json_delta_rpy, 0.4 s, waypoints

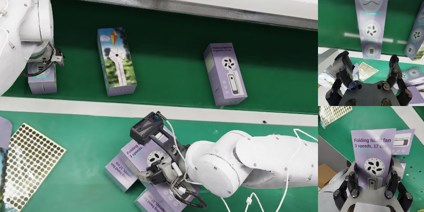R 259 55 138, 14 35 -93, 67 -72 -17, 84. L 515 344 101, 17 3 -99, 15 -99 0, 106. Camera 135 211 849, 35 -22 -91, -1 -97 23

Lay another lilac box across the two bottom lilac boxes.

{"right": {"position": {"x": -22.9, "y": 27.7, "z": -19.4}, "rotation": {"roll": -0.1, "pitch": -0.1, "yaw": 3.0}, "grip": 0.48}, "left": {"position": {"x": 0.4, "y": -0.4, "z": 0.8}, "rotation": {"roll": 0.0, "pitch": -0.1, "yaw": -0.1}, "grip": 0.89}}
